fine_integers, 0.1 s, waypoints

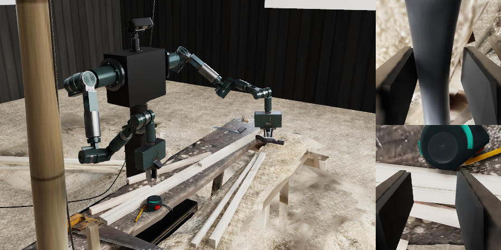R 425 -412 122, -2 2 -100, 1 -100 -2, 28. L 619 420 78, 2 17 -99, -93 -35 -8, 29. Camera 1331 -1483 870, -52 78 -34, 83 56 0
42462,-41179,12244,-31221,-144,332,2803,61927,42006,7750,-24633,16977,1184,2924

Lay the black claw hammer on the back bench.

42456,-41179,12245,-31218,-137,326,2789,65137,47380,5688,-24119,17420,1182,0
